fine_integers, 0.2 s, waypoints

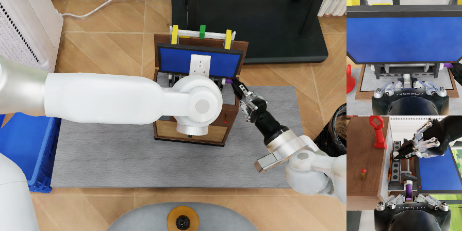R 522 -134 516, 86 52 0, 0 0 100, 14. L 513 -34 490, 57 -6 -82, -11 -99 0, 15. Camera 84 27 1233, 43 0 -90, 0 -100 0
52228,-13436,51618,9047,15934,16003,1366,51258,-3420,48981,29612,-1671,9344,1492

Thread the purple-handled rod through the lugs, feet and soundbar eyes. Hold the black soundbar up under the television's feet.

52192,-13236,51500,9066,15953,16025,0,51257,-3417,48972,29620,-1688,9330,0
